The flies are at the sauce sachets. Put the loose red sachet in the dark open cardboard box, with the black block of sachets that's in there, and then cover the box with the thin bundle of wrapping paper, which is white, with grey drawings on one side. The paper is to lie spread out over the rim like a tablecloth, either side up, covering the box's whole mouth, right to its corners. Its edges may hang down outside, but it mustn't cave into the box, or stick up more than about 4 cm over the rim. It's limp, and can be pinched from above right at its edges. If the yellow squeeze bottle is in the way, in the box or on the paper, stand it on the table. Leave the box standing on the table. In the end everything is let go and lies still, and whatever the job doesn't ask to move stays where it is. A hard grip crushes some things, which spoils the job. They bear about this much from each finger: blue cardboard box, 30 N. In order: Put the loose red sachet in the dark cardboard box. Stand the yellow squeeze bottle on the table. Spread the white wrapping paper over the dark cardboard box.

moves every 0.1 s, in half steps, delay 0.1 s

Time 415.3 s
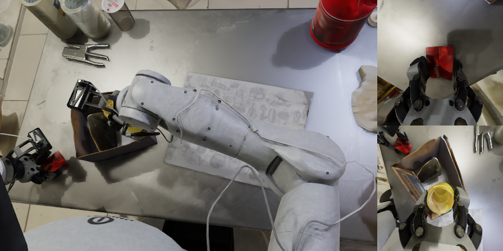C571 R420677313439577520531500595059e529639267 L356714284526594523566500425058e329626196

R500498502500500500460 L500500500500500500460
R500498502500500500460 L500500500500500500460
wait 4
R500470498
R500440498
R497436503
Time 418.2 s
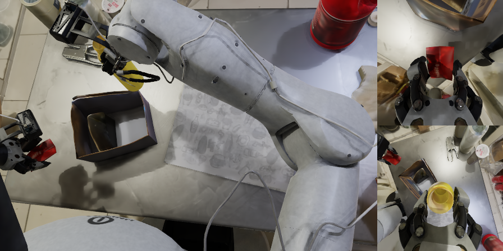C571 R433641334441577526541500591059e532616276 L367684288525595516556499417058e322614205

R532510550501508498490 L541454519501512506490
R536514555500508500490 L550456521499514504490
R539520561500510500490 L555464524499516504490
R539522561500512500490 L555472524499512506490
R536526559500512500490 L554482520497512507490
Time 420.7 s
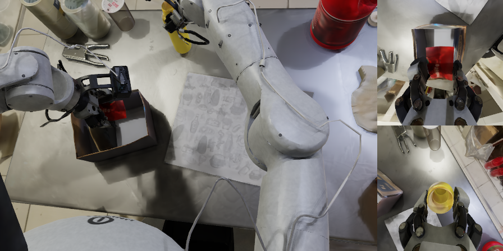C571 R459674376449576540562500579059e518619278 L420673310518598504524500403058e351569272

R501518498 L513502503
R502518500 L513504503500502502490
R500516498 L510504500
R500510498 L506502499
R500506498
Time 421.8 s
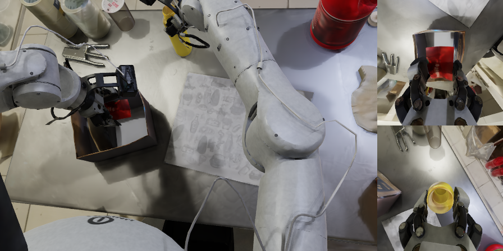C571 R458677376449577539561500579059e517620278 L423673310517598504522500403058e354569274

hold
R502500501500500500532 L500524500
R502500501500500500532 L500548500
R509480494500500500528 L499564496
R515458486500500500509 L499566496
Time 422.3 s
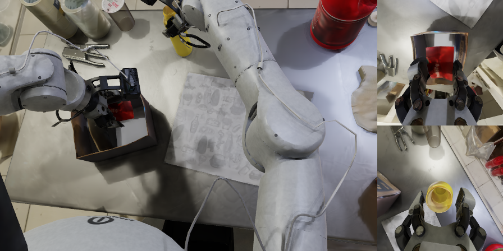C571 R459677376449577539562500579085e519620278 L423679311517598504522500403058e355572276

R525440482 L497564497
R526430481 L497562497
R518450490 L498540499
R515458492 L500540498
R516460488 L500550502
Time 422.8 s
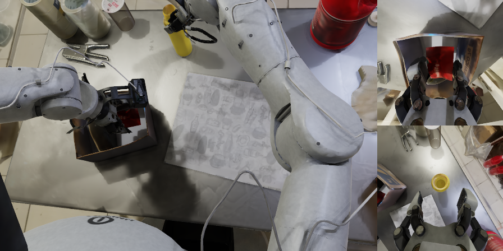C571 R464666372450577539562500579089e530618276 L423692311517598504522500403058e358579280

R511468493 L497540497
R504484499 L497536497
R500496500 L500536500
L499538496
L500524498e521500510
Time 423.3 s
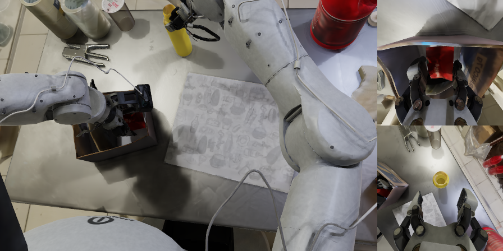C571 R466662370449577539562500579089e533617275 L423702311517598504522500403058e361584283

L500520500e523496509
L497518503
L496518501
L498516499
L498514500
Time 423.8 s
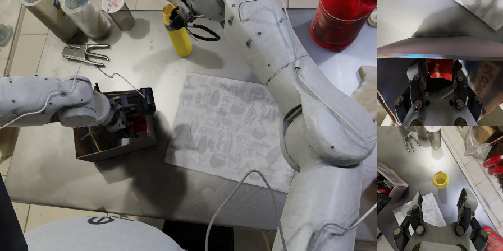C571 R466661370449577539562500579089e533617275 L423706310517598504523500403058e365585285

L500514500e520494508
L500514500e524492507
L497510503
L497506503
hold
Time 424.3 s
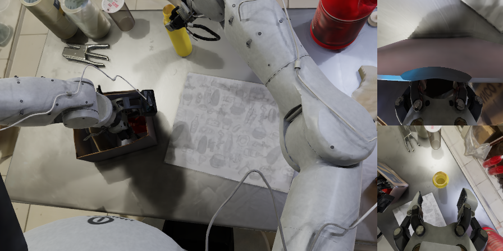C571 R466661370449577539562500579089e533617275 L423709310517598504523500403058e368585286

hold
hold
hold
R518510479495508497460 L500500500500502500514
R536520461491516496460 L500500500500502500513
R545528448487520497467 L500476500498500500511
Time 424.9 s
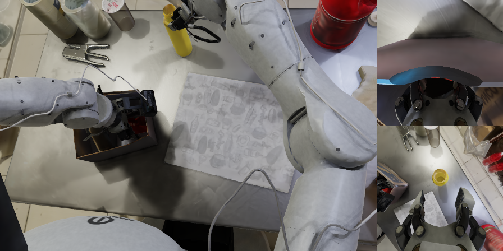C571 R468662368452578540565501576069e536617274 L423710310517598504522500402063e368585285

R545530446487520497487 L500452500
R540526450489518496500 L501430504
R538526452489516496500 L502422501e483444479
R527518465491512498500 L502440501
R527518467491512498500 L503440503
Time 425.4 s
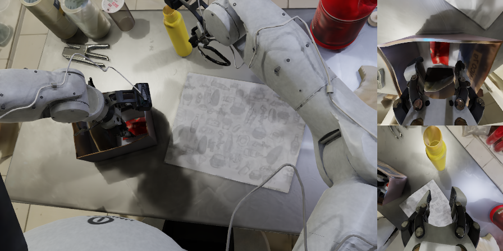C571 R479668357461584539577506563046e547621267 L423697310517599503523499403069e365577283

R530520460491514498500 L504432501
R529520465491512498500 L507436504
R530522462491514498500 L514438507502498500500
R535524457489518496500 L520434508500494500500
R527520465491512498500 L521448510
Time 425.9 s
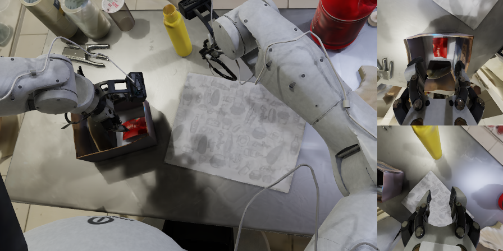C571 R487672348468587537585509552046e554623262 L425682311516599503525499403069e363569279

R528520463491512498500 L527470512500488500500
R539524454489518496500 L536480514497474503500
R547528446487520497500 L550484521497472505500
R545528446487520497500 L553492523499472504500
R545530446487518497500 L554496522499474502500
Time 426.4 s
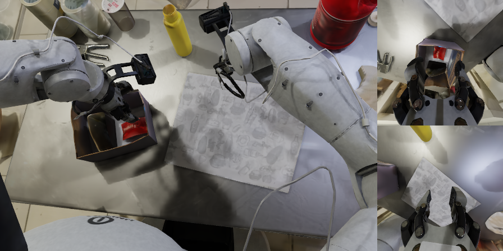C571 R497677338476591533592511537046e561623255 L433676315514599504542498409069e370566280

R545528446487518497500 L554498522497474503500
R546530444487518497500 L554502522497472503500
R545528446489516496500 L554504522497472503500
R545528446489516496500 L552510519497472503500
R547528446489516496500 L550514519497470505500
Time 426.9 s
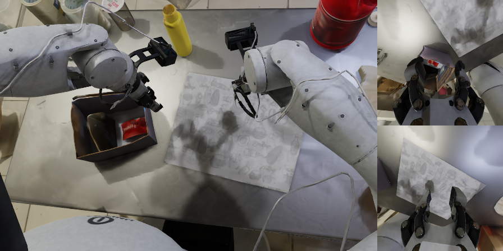C571 R509683325483595527597511521046e568623247 L446676320510599504564497423069e382570285

R546530444487518497500 L541522515495470505500
R546530444487520497500 L536526512497470503500
R544528444486520495500e521484468 L525536509497470503500
R547528446486522495500e520482471 L520542506497470503500
R547526448486524495500 L511548504497470503500
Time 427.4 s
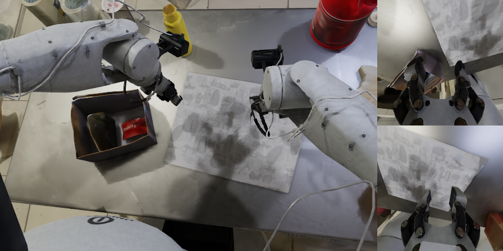C571 R521690312490598519600509502046e574622238 L455683323505600503583498444069e393578288

R547526448485524495500 L506552501495470503500
R545528446483524496500 L504556499495470503500
R545528446482524494500 L504560499497472503500
R543532447485524495500 L501560498497476503500
R541534447485522495500 L501558496496480501500
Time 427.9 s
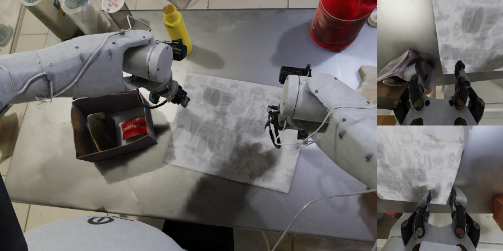C571 R533696300497600507598504480046e577619231 L456696324501600501595499468069e398589289

R527522465491514496500 L501534498498490500500e522512497
R517530477496508499500 L501530498e526504496
R514538480496506499500 L499530506502498501500
R515542478494506499500 L497534503
R509526486 L500522498
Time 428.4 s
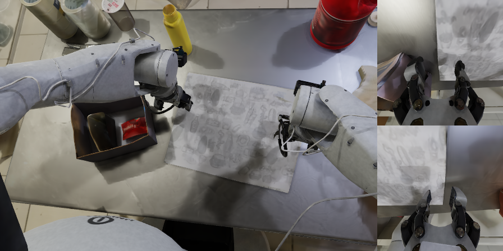C571 R539703293499600501595501469046e578620228 L456706324501600500597499475069e402595289

R504524491 L500518500e519500495
R501524496 L500518502e523496495
R499524496 L495516505
R497522497 L497510505
R497518497 L502510500
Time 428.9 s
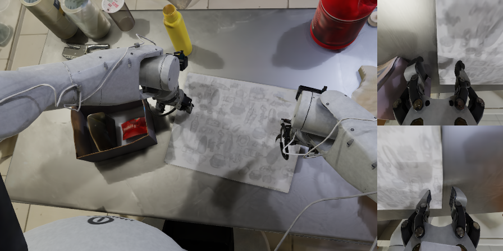C571 R540708292499600500595501468046e578621227 L456710324501600500597499476069e406596288

R497518495 L502512500
R499516494 L502512500e518498496
R499516494 L500512500e519496495
R499514496 L497506505
R497510497 L497502507
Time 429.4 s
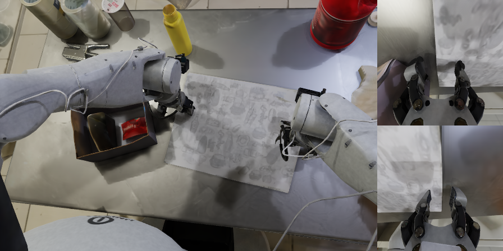C571 R540711292499600500595501468046e577622228 L456713323501600500597499476069e408597288

R497506497
R497504497
R497504497
R497504497
R498502499
R500502498
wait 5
R500502498500500498460 L500500500500500500460
R500502498500500498460 L500500500500500500460
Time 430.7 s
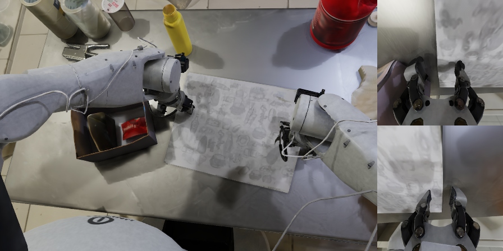C571 R539712292499600500595501469041e577623228 L456713324501600500597499476063e409597288

R505502497500500498466 L500500500500500500460
R506502499500500500484 L500500500500500500462
R500502500500500500492 L498500500500500500474
R502500500500500500492 L500500500500500500491
R500500500500500500492 L500500500500500500492
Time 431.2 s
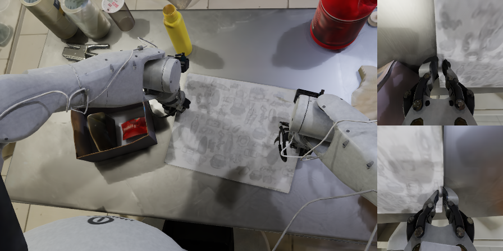C571 R540712292500600500595500469009e577623228 L456713324501600500597499476009e408596288

L500500500500500500492
L500500500500500500492
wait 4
R498466500 L502466500
R496432501 L504432499
R498400509 L503398505
R498386511 L502386508
R495382514 L492384508
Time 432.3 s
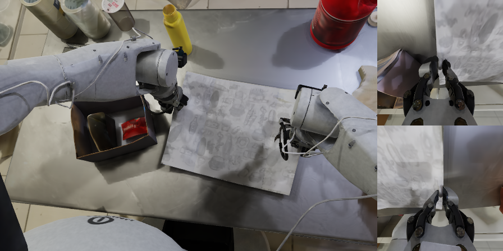C571 R539699290500600498595500469009e579618227 L456700322501600499597499475009e406587288

R489382515504498499492 L485386506504498499492
R479384517504496499492 L474388502502494500492
R474386520506494501492 L467388501502494500492
R474398520506494501492 L470402503502494501492
R480410519506496499492 L474416502
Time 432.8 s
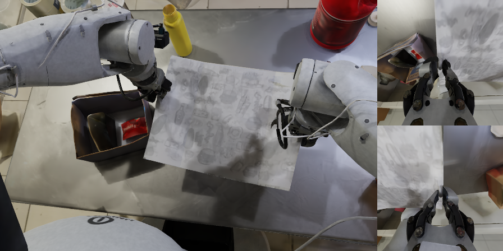C571 R534673292499600498596500471009e580607229 L451673321501600499598499479009e398568284

R491446512 L486452503
R498474509 L495480503
R500492502
R499494502
R499494504
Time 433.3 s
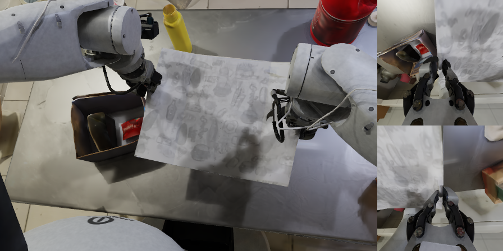C571 R532665293500600500596500473009e580599231 L448665322500600500598499479009e394561281

R499494504
R501494504
R500496502
hold
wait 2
R477500507500496500492 L474500496500496500492
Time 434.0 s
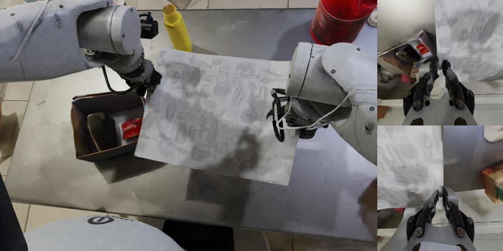C571 R532664293500600500596500473009e579598232 L448665322500600500598500480009e393561281

R456500514500492500492 L448502490500492500492
R442500518500490498492 L431502485500488500492
R444500517499490496492e461406554 L431500485500488500492
R453496517501490494492e459430553 L431498487500490500492
R449498518501490496492 L431498487500490500492
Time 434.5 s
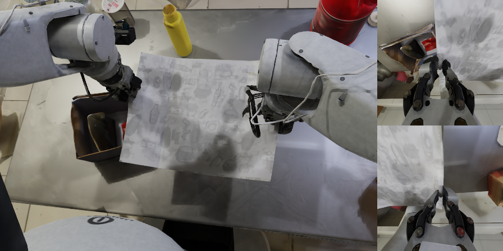C571 R520665297499600500598501480009e574587241 L435665319501600500599499487009e383558279

R444500517500488498492 L431500485500488500492
R443500520500488498492 L431500485500488500492
R439502518500488500492 L431500485500490500492
R438504517500490500492 L431500485500490500492
R438504517500490500492 L433502485500488500492
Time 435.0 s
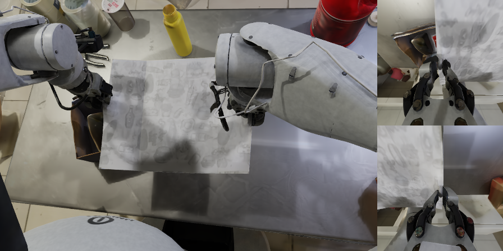C571 R506664302500600500599501489009e564581253 L418665315501600500600499496009e369555273

R439502518500488498492 L433502485500488500492
R435502519500488498492 L430500483500488500492
R434502517498488500492e440480541 L430500483500488500492
R434504517498490500492e439478537 L431500485500490500492
R439502520500490498492 L433500487500490500492
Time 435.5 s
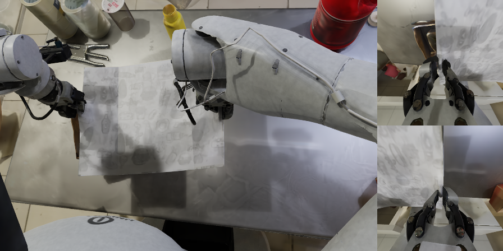C571 R489664306499600500600501499009e551578264 L401665311501600500600499506009e357554266

R435502519502488500492 L433500485500488500492
R432502518500488500492 L432500483500488500492
R432504518500488500492e430486527 L432500483500488500492
R432504518500488500492e425484524 L434500483500488500492
R439510520500488498492 L438508482500488500492
